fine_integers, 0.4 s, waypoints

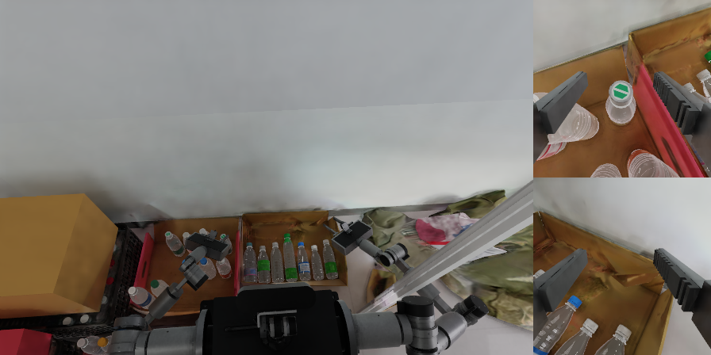R 487 -304 232, 75 46 -47, 52 -85 -1, 55. L 463 195 230, 65 -30 -70, -41 -91 0, 55. Camera -85 27 1486, 56 -4 -83, -7 -100 0
48734,-30369,23161,-23845,-6665,-14263,5487,46276,19483,22995,26894,-5819,11289,5471

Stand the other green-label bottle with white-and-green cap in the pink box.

48734,-30369,23161,-23845,-6665,-14263,5496,45479,20089,29382,26907,-5934,11277,5449
